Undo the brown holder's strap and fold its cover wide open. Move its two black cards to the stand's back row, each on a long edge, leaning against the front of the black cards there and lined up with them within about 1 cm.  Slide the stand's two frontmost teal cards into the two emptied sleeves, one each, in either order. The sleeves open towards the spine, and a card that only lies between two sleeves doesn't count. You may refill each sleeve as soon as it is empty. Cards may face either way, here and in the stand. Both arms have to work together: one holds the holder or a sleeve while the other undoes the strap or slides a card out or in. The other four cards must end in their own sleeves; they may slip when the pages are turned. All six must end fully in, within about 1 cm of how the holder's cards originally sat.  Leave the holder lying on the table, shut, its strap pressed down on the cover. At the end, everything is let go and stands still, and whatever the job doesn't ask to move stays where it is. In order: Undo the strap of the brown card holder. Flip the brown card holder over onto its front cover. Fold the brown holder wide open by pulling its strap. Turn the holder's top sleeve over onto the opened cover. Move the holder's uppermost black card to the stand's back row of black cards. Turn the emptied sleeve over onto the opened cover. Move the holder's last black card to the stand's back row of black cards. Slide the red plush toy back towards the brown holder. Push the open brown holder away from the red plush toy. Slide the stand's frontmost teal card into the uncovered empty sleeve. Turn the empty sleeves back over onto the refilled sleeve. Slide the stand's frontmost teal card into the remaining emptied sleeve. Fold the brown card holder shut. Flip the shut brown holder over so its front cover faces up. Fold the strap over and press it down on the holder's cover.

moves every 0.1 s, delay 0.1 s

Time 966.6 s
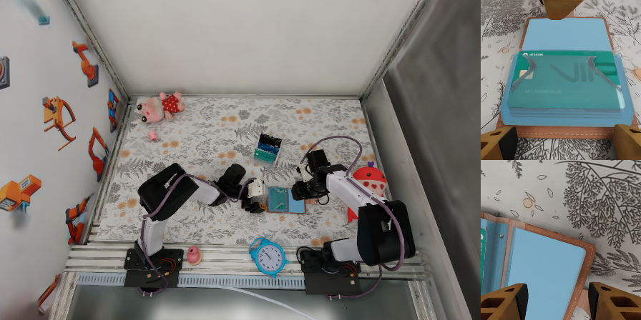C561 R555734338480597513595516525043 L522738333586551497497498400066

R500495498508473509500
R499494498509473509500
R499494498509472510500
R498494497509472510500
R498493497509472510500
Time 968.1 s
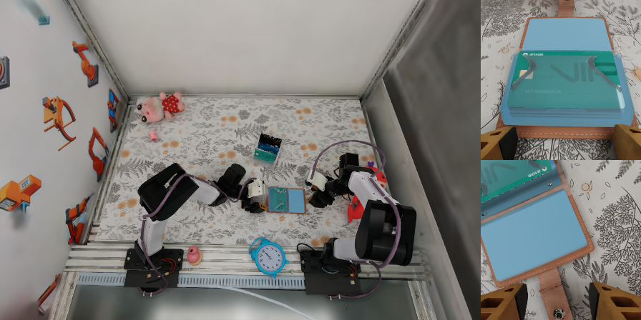C561 R562730336452587511538509592046 L522738333586551497497498400066

R497489493506474513500
R497489492506474513500
R496489491506474513500
R494490492503481512500
R493491493501488511500
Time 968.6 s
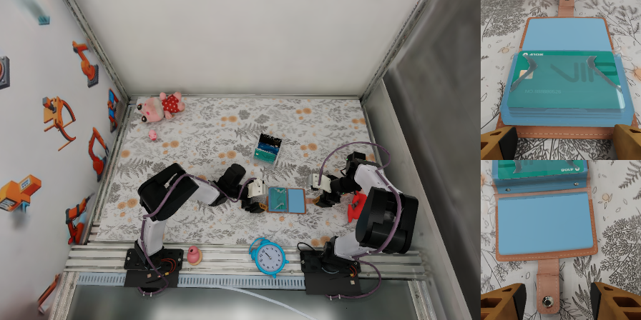C561 R564729335446584504508500600046 L522738333586551497497498400066

R492492493499494510500
R493492495497498509500
R493492496496499509500
R493492496496500509500
R493493496496501509500
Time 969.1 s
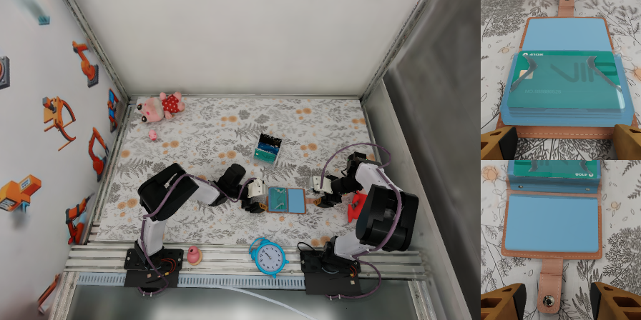C561 R563729334445583503502498600046 L522738333586551497497498400066

R493493497496501509500
R493493497496501509500
R493493496496501509500
R493493496496501508500
R494493496496501508500
R494493496496501508500
R493493496496501508500
R493493496496501508500
R494493496496501508500
R494493496495501508500
R494493496496501508500
R494493496496501508500
R494493496496501508500
R494493496496501508500
R494493496496501508500
R494494497496501508500
R494496498497500506500
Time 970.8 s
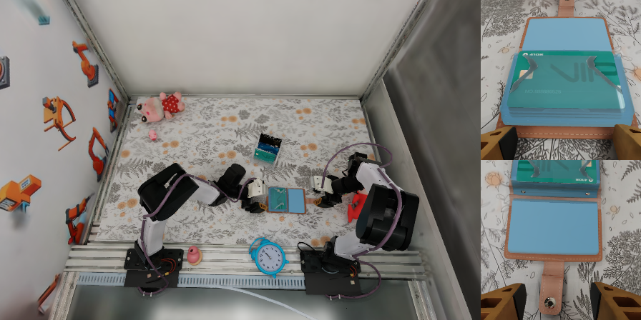C561 R563727334441581502503500600046 L522738333586551497497498400066

R496497498498500504500
R497498498
R498498499
R499499499
hold
